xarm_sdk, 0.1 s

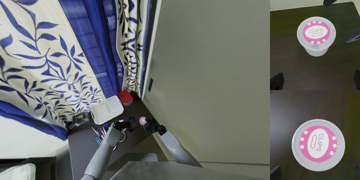R 423 -60 93, 50 49 -71, 70 -71 1, 89. L 415 60 116, 31 -70 -64, -92 -40 -1, 89. Base. Camera 159 59 1005, 60 0 -80, 0 -100 0
right.set_servo_cartesian([423.1, -60.1, 93.2, 179.4, -44.5, 45.2])
right.set_gripper_position(842)
left.set_servo_cartesian([415.0, 60.0, 116.2, -179.3, -49.9, -66.8])
left.set_gripper_position(839)
base.move(0.0, 0.0, 0.0)

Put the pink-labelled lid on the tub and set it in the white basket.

right.set_servo_cartesian([406.4, -74.8, 101.3, 179.5, -44.3, 45.2])
right.set_gripper_position(850)
left.set_servo_cartesian([415.2, 60.0, 116.4, -179.3, -49.9, -66.8])
left.set_gripper_position(848)
